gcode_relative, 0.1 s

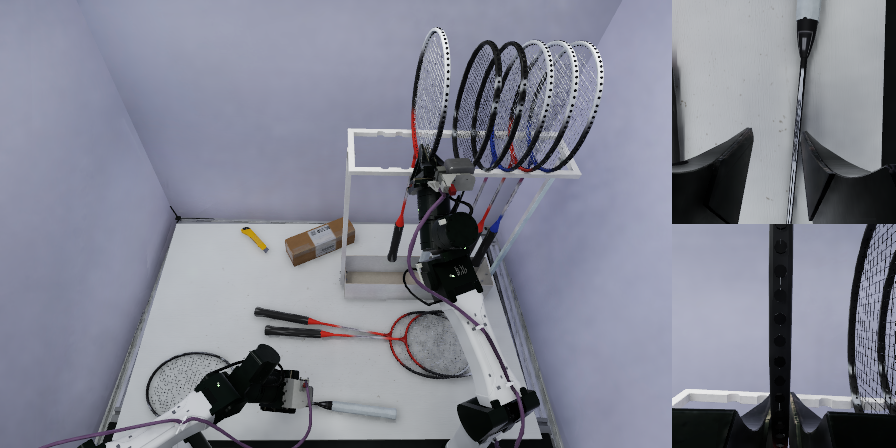R 460 -172 631, 84 6 53, 7 -100 1, 6. L 158 96 96, 17 -68 -71, -96 3 -26, 39. Camera -124 -2 1129, 62 0 -78, 2 -100 2

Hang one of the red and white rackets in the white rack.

T1 G91 G1 X-0.2 Y0.5 Z-0.1 A0.0 B0.0 C0.0 S0.0
T2 G91 G1 X0.9 Y-1.2 Z1.0 A-0.2 B-0.4 C0.0 S37.9
